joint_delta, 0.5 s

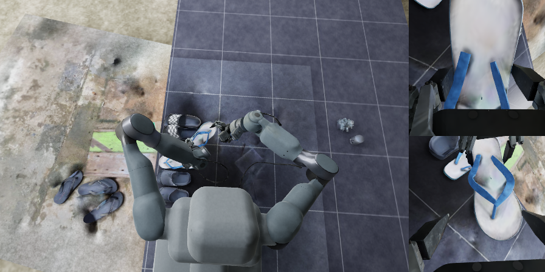R joints -1 48 -47 93 -1 10 -57, 459 -2 334, 2 58 -81, 61 64 47, 100. L joints -32 -69 109 -115 56 -12 66, 419 126 253, 49 16 -86, 55 70 45, 74. Camera 70 49 1541, 30 1 -95, 5 -100 1

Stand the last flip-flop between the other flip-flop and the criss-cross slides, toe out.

R480418535507511577480501 L591526411604355633526459
